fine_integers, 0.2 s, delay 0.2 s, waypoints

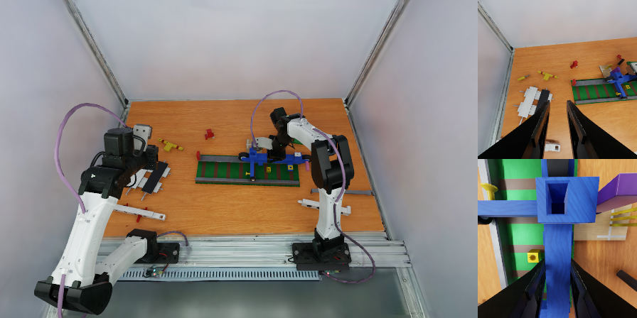R 380 -142 49, 1 26 -97, 100 -4 0, 30. L 264 269 285, 76 -10 -64, -13 -99 0, 25. Camera -173 -9 944, 52 0 -85, 0 -100 0
38041,-14201,4902,-21225,-20402,-2798,2986,26383,26890,28458,27875,-1853,13095,2469

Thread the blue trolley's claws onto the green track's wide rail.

37972,-11269,4898,-21175,-20309,-3014,1828,26367,26904,28379,27834,-1894,13118,2449
